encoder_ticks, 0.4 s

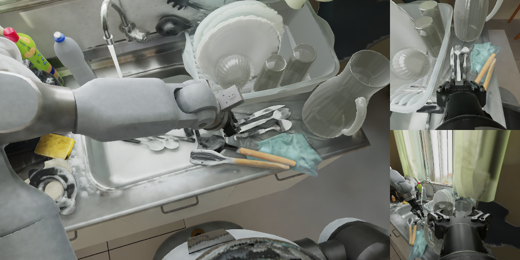R joints -129 35 120 88 55 -24 -79, 304 -578 453, 83 48 -27, 51 -86 2, 102. L joints 137 81 -87 -102 -106 30 -1, 378 -190 179, 9 -49 -87, -99 -10 -5, 24. Camera 89 24 977, 36 -10 -93, -27 -96 0
584,2450,3413,3054,2670,1774,1149,102,3604,2971,1058,890,844,2387,2041,24

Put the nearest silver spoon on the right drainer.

584,2450,3413,3054,2670,1774,1149,102,3475,2892,1097,834,878,2392,2196,24
